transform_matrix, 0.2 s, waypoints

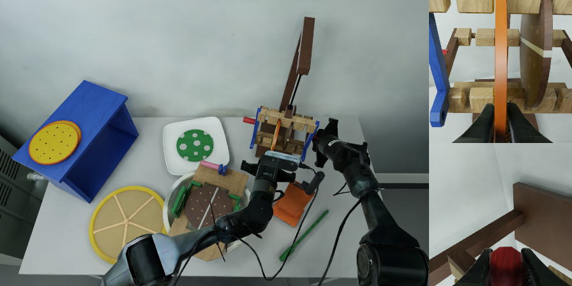R 471 -311 189, 74 3 -68, -66 22 -71, 17. L 387 -155 227, 91 -27 -33, -28 -96 0, 6. Camera -2 -11 944, 51 2 -86, 0 -100 -2
right matrix: -0.124 -0.664 0.737 0.471 -0.975 0.219 0.033 -0.311 -0.183 -0.715 -0.675 0.189; gripper: 0.017
left matrix: 0.316 -0.283 0.905 0.387 -0.090 -0.959 -0.269 -0.155 0.944 0.003 -0.329 0.227; gripper: 0.006

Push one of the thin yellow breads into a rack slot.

right matrix: -0.124 -0.665 0.736 0.471 -0.975 0.220 0.034 -0.311 -0.184 -0.714 -0.676 0.189; gripper: 0.000
left matrix: 0.324 -0.291 0.900 0.398 -0.098 -0.957 -0.274 -0.157 0.941 0.000 -0.339 0.224; gripper: 0.001
